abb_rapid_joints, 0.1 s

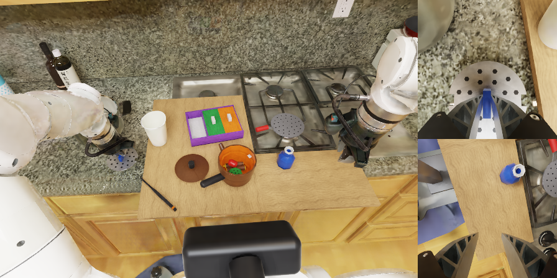R joints 95 -68 -97 -111 73 14 62, 344 -308 211, 17 1 -99, 95 -25 16, 31. L joints -51 -67 91 -88 -145 38 -10, 503 322 47, 25 -3 -97, -13 -99 0, 9. Camera -21 27 722, 65 -1 -76, -4 -100 -3
T_ROB_R: MoveAbsJ [95.0,-67.5,-97.1,-110.9,73.3,13.7,61.7], vmax, fine, tool0;
T_ROB_R: g_MoveTo 31.5;
T_ROB_L: MoveAbsJ [-51.2,-67.4,91.0,-88.0,-145.2,37.7,-10.5], vmax, fine, tool0;
T_ROB_L: g_MoveTo 8.8;

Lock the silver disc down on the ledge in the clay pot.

T_ROB_R: g_MoveTo 30.5;
T_ROB_L: MoveAbsJ [-53.7,-67.3,89.2,-85.8,-133.2,40.9,-20.6], vmax, fine, tool0;
T_ROB_L: g_MoveTo 0.0;
